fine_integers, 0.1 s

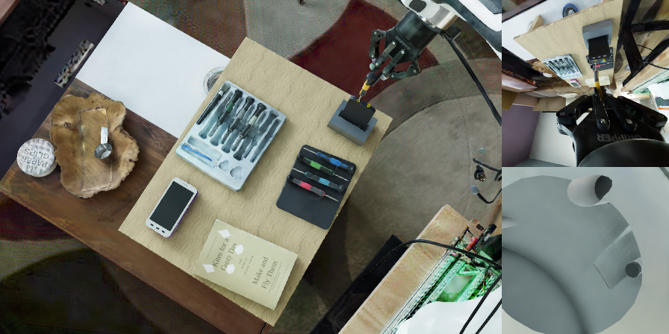R 461 -335 485, 6 71 -70, -99 11 2, 11. Camera 331 192 1643, 16 -17 -97, -74 -68 0
46066,-33461,48544,-16448,18440,7126,1071

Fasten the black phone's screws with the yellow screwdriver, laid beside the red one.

45837,-32989,48251,-14575,19742,6394,28
